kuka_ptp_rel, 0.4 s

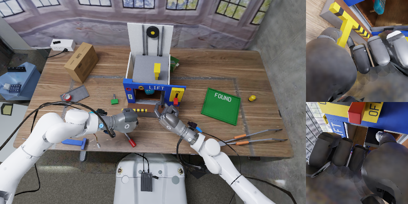R joints -62 -44 -34 -102 -137 -25 -24, 499 -47 156, 99 13 -11, 4 -79 -61, 17, tips -49 -148 236, -48 -174 236, -21 -141 139, -5 -146 136, 10 -156 126. L joints 48 59 18 -128 107 -55 15, 435 115 132, 72 -2 -70, -2 -100 0, 14, tips -42 151 224, -44 175 224, -19 147 133, 2 149 132, 19 156 121. Camera 150 12 880, 44 -1 -90, 1 -100 2

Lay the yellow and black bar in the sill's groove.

R: GRIP(0.0)
L: PTP_REL {A1 -8.20, A2 -7.21, A3 7.41, A4 4.53, A5 0.71, A6 -4.90, A7 -2.81}
L: GRIP(0.0)
